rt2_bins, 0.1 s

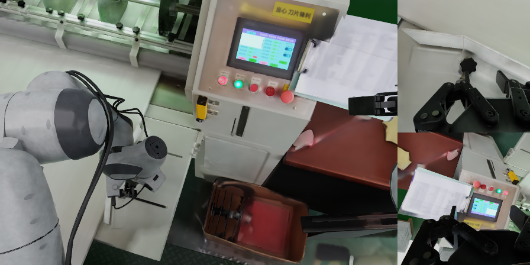R 349 -302 649, 47 -1 -88, -1 100 -1, 88. L 395 268 39, -4 45 -89, 99 12 1, 50. Camera 110 16 1098, 41 -2 -91, -5 -100 0

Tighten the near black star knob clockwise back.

0 128 128 128 128 128 128 0 126 130 126 128 129 131 111
